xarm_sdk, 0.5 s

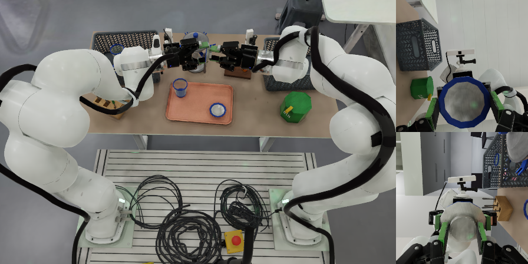R 498 -29 268, 21 98 0, 0 0 -100, 40. L 504 -9 268, 20 -98 0, 0 0 100, 74. Camera -226 25 1047, 45 0 -89, 1 -100 1
right.set_servo_cartesian([498.1, -28.6, 267.8, -90.1, 0.1, -12.0])
right.set_gripper_position(416)
left.set_servo_cartesian([503.8, -9.2, 267.8, 89.9, 0.2, 11.7])
left.set_gripper_position(774)

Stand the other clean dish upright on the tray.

right.set_servo_cartesian([484.8, -94.0, 267.8, -90.1, 0.1, -12.7])
right.set_gripper_position(622)
left.set_servo_cartesian([494.1, 21.9, 238.9, 105.7, -2.1, 0.4])
left.set_gripper_position(352)
